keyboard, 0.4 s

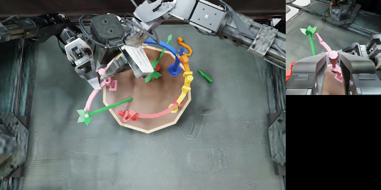R -101 486 161, -70 57 -43, -50 4 86, 13. L -126 560 145, 56 -1 -83, 0 100 -1, 9. Camera 718, -1 98 22, 100 1 0

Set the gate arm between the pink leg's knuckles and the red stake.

R> d1 f5 x13 L> x9
